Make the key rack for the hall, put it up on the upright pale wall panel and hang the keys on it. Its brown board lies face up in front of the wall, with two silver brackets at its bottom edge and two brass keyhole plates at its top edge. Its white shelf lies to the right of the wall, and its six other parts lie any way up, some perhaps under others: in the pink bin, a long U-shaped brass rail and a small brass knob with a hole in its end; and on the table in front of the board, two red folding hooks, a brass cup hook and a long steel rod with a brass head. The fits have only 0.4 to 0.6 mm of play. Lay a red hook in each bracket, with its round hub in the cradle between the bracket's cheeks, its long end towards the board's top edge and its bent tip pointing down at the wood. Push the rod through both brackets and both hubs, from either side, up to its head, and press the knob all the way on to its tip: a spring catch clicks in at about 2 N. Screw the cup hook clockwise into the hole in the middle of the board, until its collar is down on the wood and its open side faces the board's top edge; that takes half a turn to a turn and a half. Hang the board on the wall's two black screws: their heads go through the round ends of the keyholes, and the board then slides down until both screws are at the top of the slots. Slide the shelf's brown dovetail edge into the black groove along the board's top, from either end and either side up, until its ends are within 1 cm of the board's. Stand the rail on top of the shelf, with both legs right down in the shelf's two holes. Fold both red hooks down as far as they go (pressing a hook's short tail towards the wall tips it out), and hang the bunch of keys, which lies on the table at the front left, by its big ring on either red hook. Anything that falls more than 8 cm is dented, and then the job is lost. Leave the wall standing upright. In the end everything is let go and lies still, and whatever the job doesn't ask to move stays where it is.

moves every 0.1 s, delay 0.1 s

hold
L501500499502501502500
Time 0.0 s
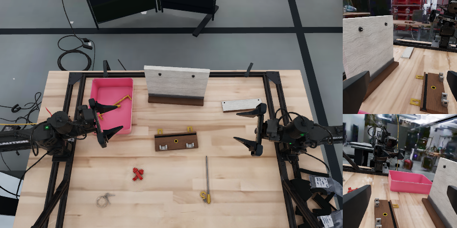C565 R554707335402496518518482597080 L450714348594508533533499406080

L503500497504502506500
L504501496506503509500
L506502495508504511500
L507503494510506513500
L508502492512508516500
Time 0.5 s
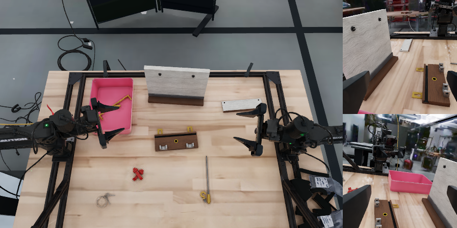C565 R554707335402496518518482597080 L452714346594519528526514404080

L508504490513509518500
L509505489515511519500
L510506489516513520500
L511506488516515521500
L512508486517517523500
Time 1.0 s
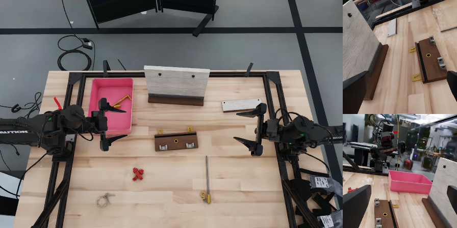C565 R554707335402496518518482597080 L457716340588544518497542409080

L512508486517519523500
L511509485517521523500
L511511484517523523500
L511512483516526522500
L510513483515528522500
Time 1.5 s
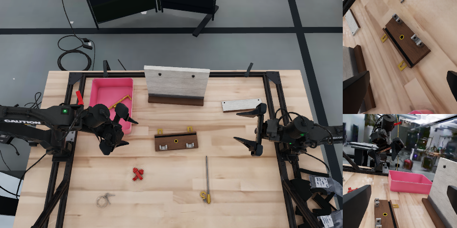C565 R554707335402496518518482597080 L463722332567574504446553435080

L509513482514529522500
L509514481512530522500
L507516481511530521500
L506516481509531520500
L505516481507531520500
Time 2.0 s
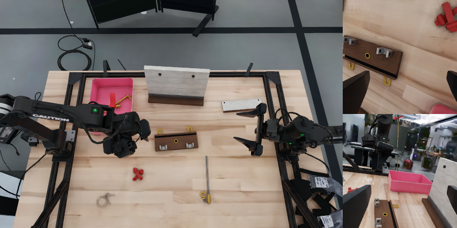C565 R554707335402496518518482597080 L468729323535594494407533483080

L504517481505531519500
L502517482503530518500
L501517482501530517500
L500516483500528517500
L499516484499526516500
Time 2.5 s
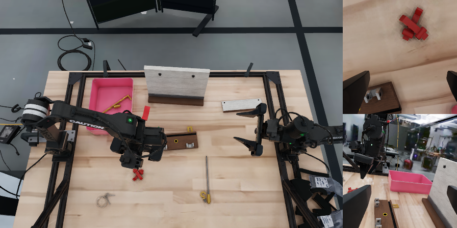C565 R554707335402496518518482597080 L469738314499599488406503535080

L497515485498524515500
L497514487497523513500
L497513488496520512500
L497512489496517511500
L497510490496515510500
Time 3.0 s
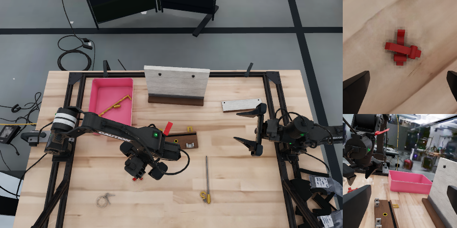C565 R554707335402496518518482597080 L468745307473595487426488566080

L497508492496513508500
L497507494497510507500
L498505496498507505500
L499503498499504503500
hold
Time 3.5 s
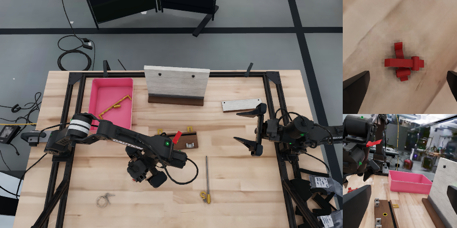C565 R554707335402496518518482597080 L467748304461591488439484577080

hold
hold
hold
hold
L498506499500501497488
L496510499500501493488
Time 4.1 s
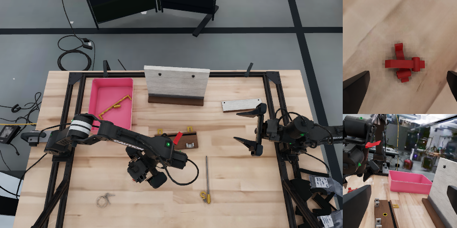C565 R554707335402496518518482597080 L466748304461591488439484578076

L494513498500502492492
L496513499500502492500
L497509500501501496500
L498507500501500497500
L498507500500500497500
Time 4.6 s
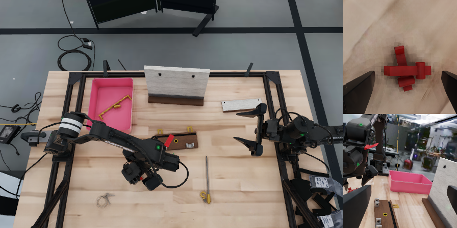C565 R554707335402496518518482597080 L464754303471595489440490580069

L497508500500501497500
L499505500
L499504500
L499504499
L499505500
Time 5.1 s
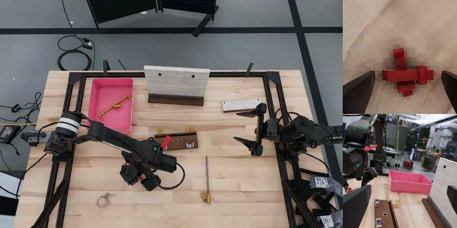C565 R554707335402496518518482597080 L464756303474596490440493580069

L499506500
L499505500
L499502500
hold
hold
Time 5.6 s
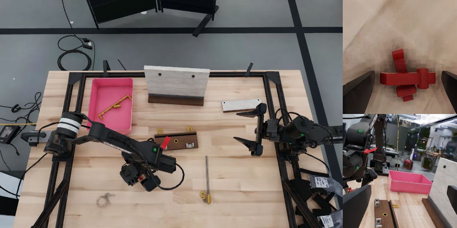C565 R554707335402496518518482597080 L464758303474596490441492580069

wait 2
L500500500500500500460
L500501500500500500460
L500500500500500500460
L500501501500500500460
L500500500500500500460
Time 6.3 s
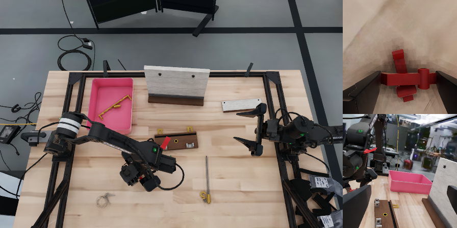C565 R554707335402496518518482597080 L464758303474596490441492580055

L500500500500500500460
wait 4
L500487500499497500490
L501474502499495499490
L505477505499488498490
L507487507499482498490
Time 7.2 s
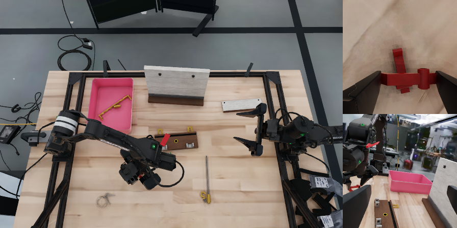C565 R554707335402496518518482597080 L464751304475596487435493576055

L507495508498479499490
L508497508498479498490
L508497508498479497490
L508498508498479498490
L508498508498480498490
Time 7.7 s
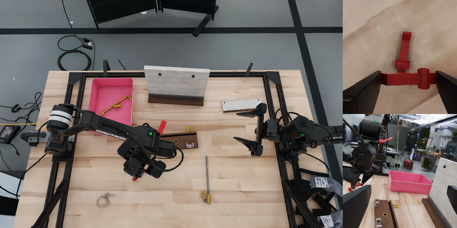C565 R554707335402496518518482597080 L468750308485596477412498547055

L508497508498480498490
L509497509498479497490
L508498508498479497490
L508498508498479498490
L508498508498480498490
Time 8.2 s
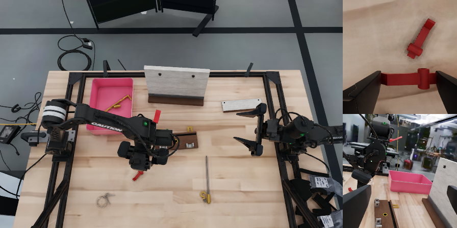C565 R554707335402496518518482597080 L472749312498596472401502513055

L508498509498479498490
L508497509498479498490
L508497509498479498490
L507498509498479498490
L508497508498480497490
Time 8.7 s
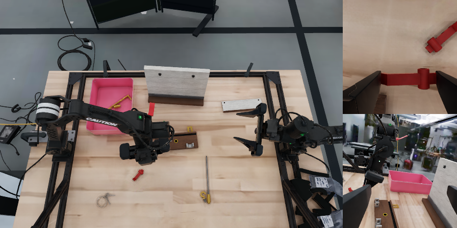C565 R554707335402496518518482597080 L476747317512595471403505477055

L508497508498480498490
L508497509499479498490
L508498509499479498490
L508498509498479497490
L509497509498479497490
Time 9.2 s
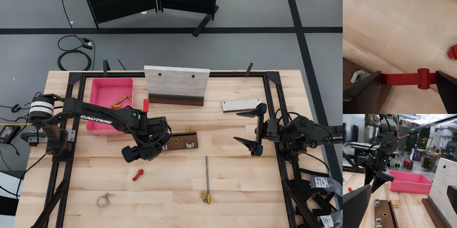C565 R554707335402496518518482597080 L480746321525594476417508445055

L508498510498479498490
L508497510498479498490
L507498509498479498490
L508497509498480498490
L508498509498479498490
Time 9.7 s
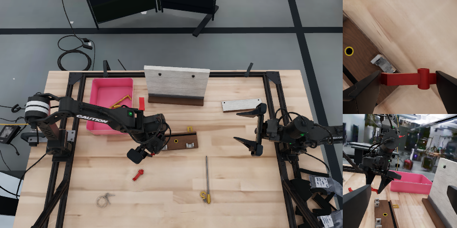C565 R554707335402496518518482597080 L484746326535592485443508419055

L508497510498479497490
L508497510499479497490
L507497510499479498490
L508497509498479498490
L508497510498479498490
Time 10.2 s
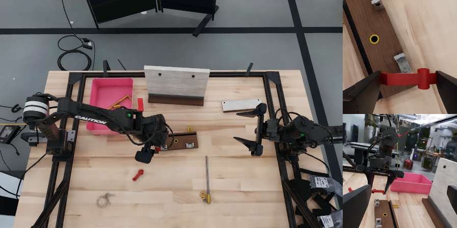C565 R554707335402496518518482597080 L487745330542591497475508403055

L508498509498480498490
L507499508499483498490
L505499506499487498490
L503501504499493499490
L502503502500497499490
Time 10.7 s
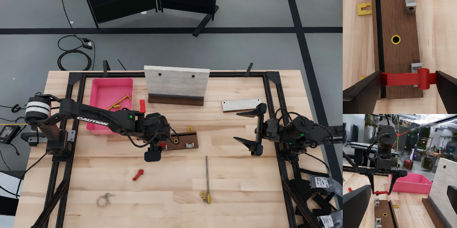C565 R554707335402496518518482597080 L490744334544590506501506400055

L501504501500498499490
L501505501
L501506501500498500490
L501503501
hold
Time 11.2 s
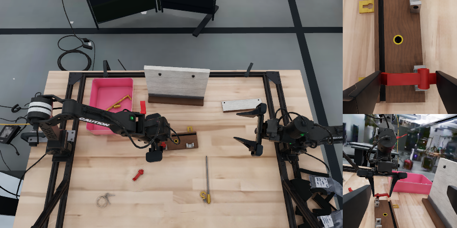C565 R554707335402496518518482597080 L490747334544589508504507400055

hold
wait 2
L500502500499499501490
L499504500499498502490
L499504501498498503490
L500503501498498503490
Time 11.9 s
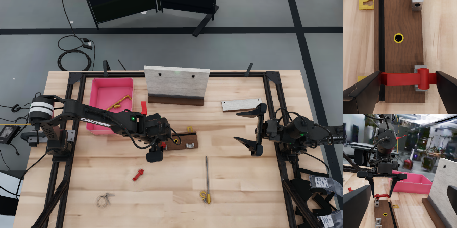C565 R554707335402496518518482597080 L490748334542591507505506400055

L500502501498499502490
L499503500498499502490
L500503499
hold
L500502500
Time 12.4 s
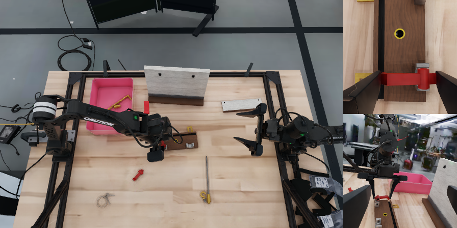C565 R554707335402496518518482597080 L489749335539592506507504400055

hold
L500503500
L500504500
L500505500
L500503500
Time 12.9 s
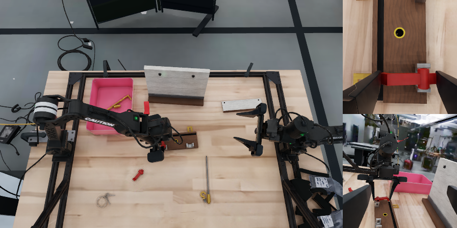C565 R554707335402496518518482597080 L489751335539592506507504400055

L500503500
L500505500
L500506500
L500504500
hold
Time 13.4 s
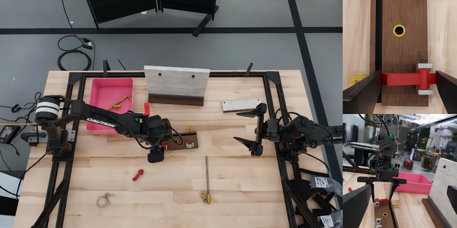C565 R554707335402496518518482597080 L490753335539592506507503400055

hold
hold
hold
L500500500500500500514
L500500500500500500511
L500500500500500500510
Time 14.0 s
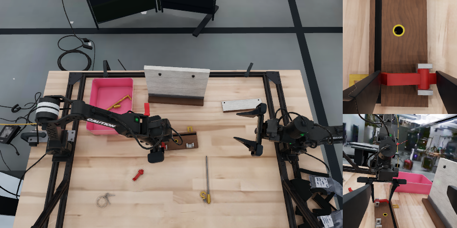C565 R554707335402496518518482597080 L490753335539592506507503400065

hold
hold
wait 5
L496488498499498501500
L491476496499497502500
L488480491497492506467
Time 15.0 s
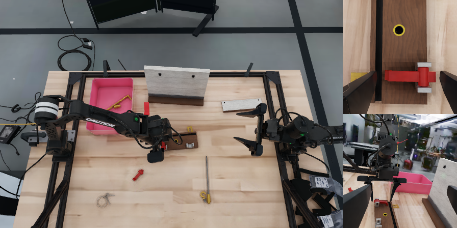C565 R554707335402496518518482597080 L488749334537593506509502400065

L486491485494489510467
L486498483493486512478
L487501483493486512500
L488502483493486511500
L488501484493486511500
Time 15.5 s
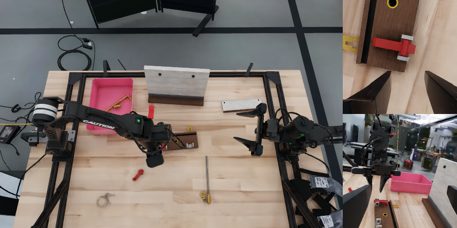C565 R554707335402496518518482597080 L481747326518598502531497405033

L489501486494488509500
L491501487495490508500
L492502489495491508500
L492501488495491508500
L492501488495491507500
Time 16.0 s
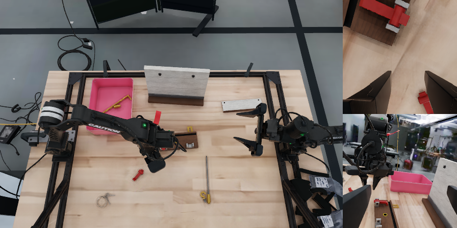C565 R554707335402496518518482597080 L476747320503600495549494413033

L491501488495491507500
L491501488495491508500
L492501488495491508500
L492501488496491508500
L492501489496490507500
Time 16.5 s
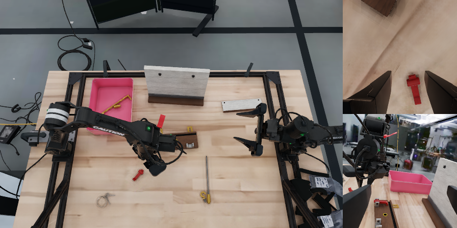C565 R554707335402496518518482597080 L472748314492599488563495422033

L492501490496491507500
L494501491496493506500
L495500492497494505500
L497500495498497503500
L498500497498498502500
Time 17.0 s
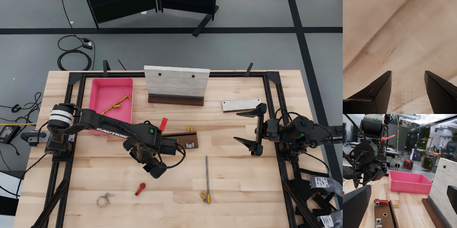C565 R554707335402496518518482597080 L469748310485597481572498431033

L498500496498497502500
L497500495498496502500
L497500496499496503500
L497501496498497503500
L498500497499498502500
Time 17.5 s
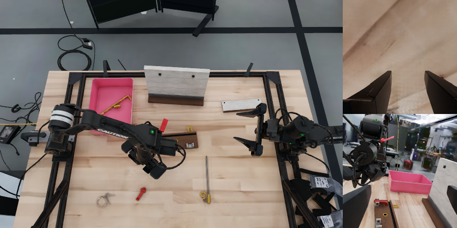C565 R554707335402496518518482597080 L468749309481596477575499434033

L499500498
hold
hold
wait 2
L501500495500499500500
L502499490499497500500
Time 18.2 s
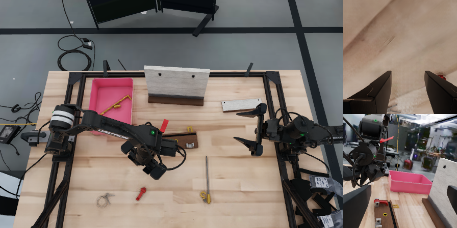C565 R554707335402496518518482597080 L468749308481595477576499435033

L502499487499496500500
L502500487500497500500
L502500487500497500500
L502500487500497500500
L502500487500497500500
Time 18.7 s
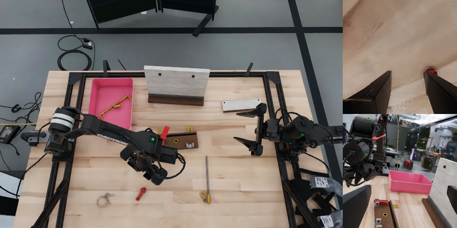C565 R554707335402496518518482597080 L469748301482595476580500440033

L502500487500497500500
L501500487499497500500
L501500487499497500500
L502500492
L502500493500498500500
